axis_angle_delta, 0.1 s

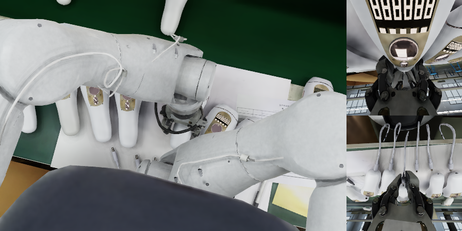R 204 2 49, 12 0 -99, 4 100 0, 9. L 311 -6 48, -26 -7 -96, -6 -99 9, 54. Camera 190 -10 974, 16 4 -99, 24 -97 0

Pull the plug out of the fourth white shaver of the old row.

right position: -0.2 0.1 -1.3; rotation: -0.01 0.00 -1.00 1.6; gripper: 0.0
left position: -0.3 1.4 -0.3; rotation: 0.44 -0.61 0.66 2.4; gripper: 4.0
